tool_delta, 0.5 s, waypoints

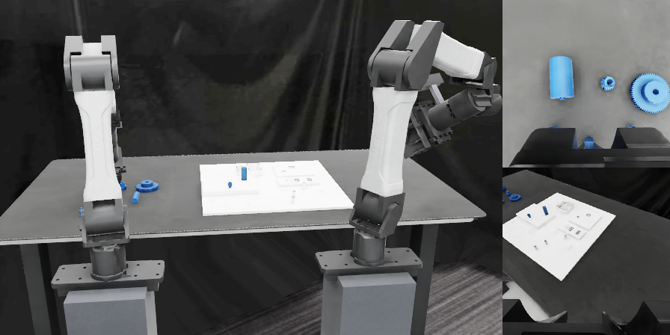R 387 339 1126, -53 58 62, 76 -1 65, 48. L -366 470 1193, -14 88 46, 96 0 28, 9. Camera 496, 0 32 95, 100 0 0

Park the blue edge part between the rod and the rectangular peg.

R500500500500500500501 L503503502499501503491
